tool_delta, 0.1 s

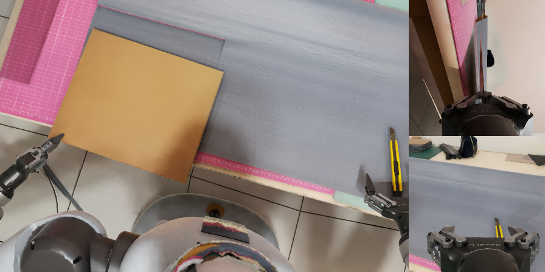R 416 1077 100, -2 59 81, 100 0 2, 102. L -353 1165 198, 72 6 69, 5 -100 4, 2. Camera 1211, 0 99 17, 100 0 0

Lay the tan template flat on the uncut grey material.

L467500517499500500498
